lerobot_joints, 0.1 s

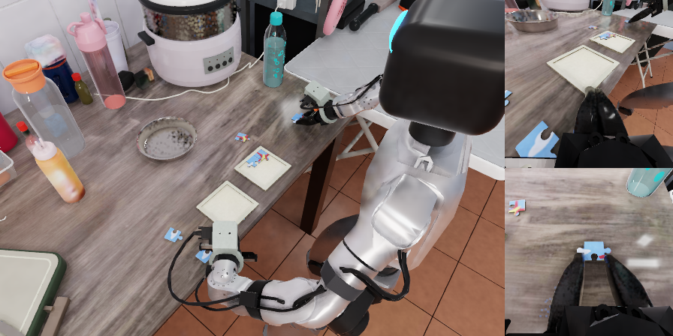R joints -10 -82 42 -8 91 4 -25, 292 -289 24, 74 -11 -67, -14 -99 1, 28. L joints -23 42 -38 42 -38 -25 -57, 288 135 14, 38 -82 -42, -90 -44 5, 0. Camera 57 466 741, 30 -56 -78, -88 -47 0
{"right_j1.pos": -9.8, "right_j2.pos": -81.8, "right_j3.pos": 42.4, "right_j4.pos": -7.9, "right_j5.pos": 90.8, "right_j6.pos": 4.1, "right_j7.pos": -25.0, "right_grip.pos": 36, "left_j1.pos": -22.6, "left_j2.pos": 42.3, "left_j3.pos": -37.8, "left_j4.pos": 42.5, "left_j5.pos": -38.2, "left_j6.pos": -24.7, "left_j7.pos": -56.8, "left_grip.pos": 0}

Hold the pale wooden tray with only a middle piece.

{"right_j1.pos": -19.3, "right_j2.pos": -71.0, "right_j3.pos": 44.5, "right_j4.pos": -18.3, "right_j5.pos": 92.1, "right_j6.pos": 11.6, "right_j7.pos": -47.1, "right_grip.pos": 22, "left_j1.pos": -23.0, "left_j2.pos": 42.6, "left_j3.pos": -36.6, "left_j4.pos": 42.0, "left_j5.pos": -39.1, "left_j6.pos": -25.7, "left_j7.pos": -56.6, "left_grip.pos": 0}
